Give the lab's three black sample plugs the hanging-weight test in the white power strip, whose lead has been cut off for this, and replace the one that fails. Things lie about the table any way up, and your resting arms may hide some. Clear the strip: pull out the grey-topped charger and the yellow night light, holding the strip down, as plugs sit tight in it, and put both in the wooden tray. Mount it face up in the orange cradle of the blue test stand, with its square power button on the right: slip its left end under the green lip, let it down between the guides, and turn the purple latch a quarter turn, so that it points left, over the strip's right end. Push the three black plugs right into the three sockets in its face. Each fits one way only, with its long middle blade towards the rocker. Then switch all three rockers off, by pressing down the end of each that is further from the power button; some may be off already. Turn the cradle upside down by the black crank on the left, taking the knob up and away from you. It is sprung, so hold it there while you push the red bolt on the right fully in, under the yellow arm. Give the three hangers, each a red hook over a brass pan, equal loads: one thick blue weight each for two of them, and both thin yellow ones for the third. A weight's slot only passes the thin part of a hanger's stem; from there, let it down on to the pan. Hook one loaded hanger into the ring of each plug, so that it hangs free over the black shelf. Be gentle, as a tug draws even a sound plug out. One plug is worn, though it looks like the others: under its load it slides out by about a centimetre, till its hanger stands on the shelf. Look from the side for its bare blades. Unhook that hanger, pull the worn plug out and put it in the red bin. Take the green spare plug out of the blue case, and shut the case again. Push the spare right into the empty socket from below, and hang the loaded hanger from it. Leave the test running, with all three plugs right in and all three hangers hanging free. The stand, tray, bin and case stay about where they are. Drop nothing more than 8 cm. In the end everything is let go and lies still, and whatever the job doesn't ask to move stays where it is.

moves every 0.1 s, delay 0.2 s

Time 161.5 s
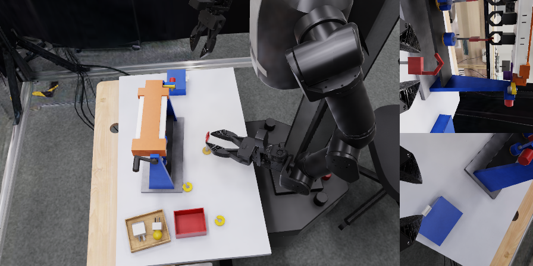C558 R495748499462587467434500575044e541624572 L507772422410513542542498591038e596697374

L517504442491502485500
L507506435489503480500e525452431
L500502431488503480507e510450428
L499502434488504480507
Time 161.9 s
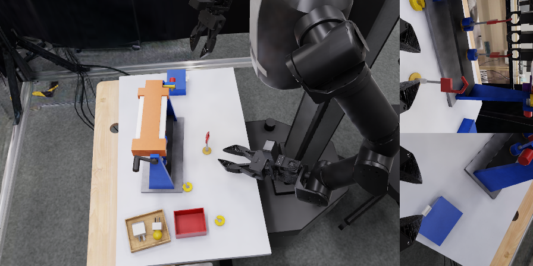C558 R495748499462587467434500575044e541624572 L516777400417538541543499590038e607683356

L500503434488504479507
L498504433488505480500
L498503439489504482505
L497504443489504483500
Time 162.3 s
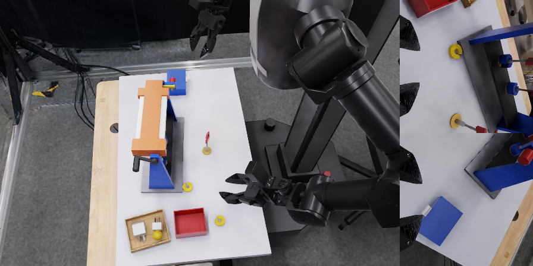C558 R495748499462587467434500575044e541624572 L517780372435568535547499588045e605666332

L498503457492503487500
L496501467493502491500e486489488
L499500484497501495500e496496496
L497498496
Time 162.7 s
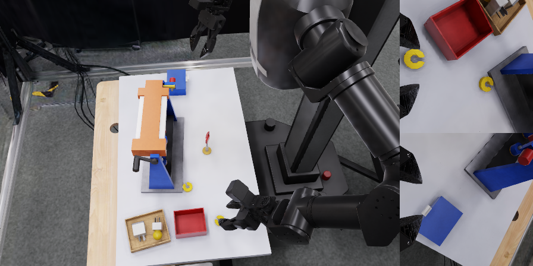C558 R495748499462587467434500575044e541624572 L517782355450582529550500587049e597658321

hold
hold
hold
L497511502
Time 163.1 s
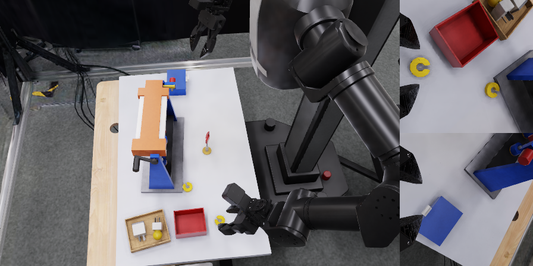C558 R495748499462587467434500575044e541624572 L517782352453584528550500587049e596659321

L495522504
L494526504
L494524504
L496514502500500500473
L498505500500500500473
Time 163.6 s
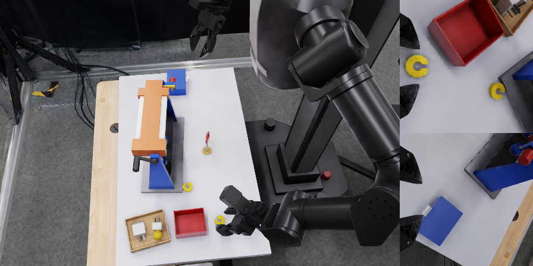C558 R495748499462587467434500575044e541624572 L515790354453584528551500586049e595664324

L499500499499500500479
L500500499500500500489
L500500500500500500489
L500500499500500500489
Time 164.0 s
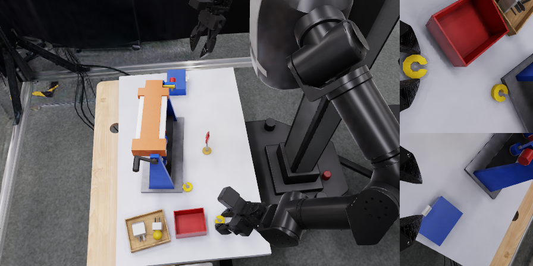C558 R495748499462587467434500575044e541624572 L514792354453584528551500586034e595667325

L500489499
L500478499
L499471499
L499471499
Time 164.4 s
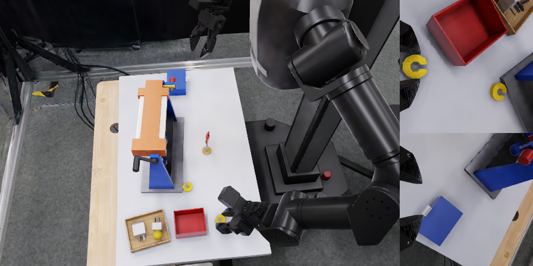C558 R495748499462587467434500575044e541624572 L515790354453584528550499587034e595665324

L500482500
L500493499
hold
hold
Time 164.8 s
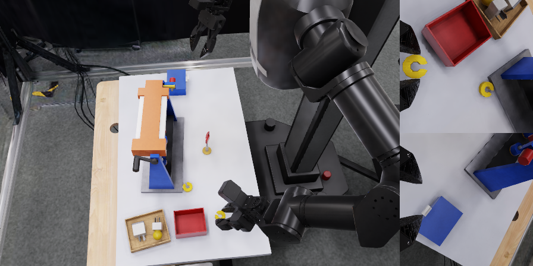C558 R495748499462587467434500575044e541624572 L514781354453584528551500586034e595657320

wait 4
L496500519500509500490
L494500538501517500490
L490498557502525501490
L490499564502529501490
